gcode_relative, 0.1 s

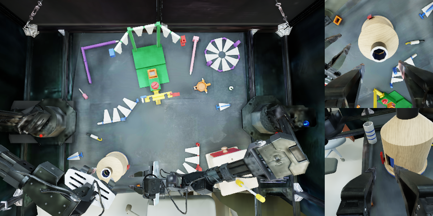R -238 113 106, -4 95 -30, 99 0 -16, 28. L -186 194 216, 0 1 -100, 50 86 0, 55. Camera -20 6 857, 9 -2 -100, -1 -100 2

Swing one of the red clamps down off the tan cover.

T1 G91 G1 X3.1 Y-1.4 Z-3.4 A0.2 B-0.7 C-0.9 S27.2
T2 G91 G1 X0.0 Y0.0 Z0.0 A0.0 B0.0 C0.0 S54.4
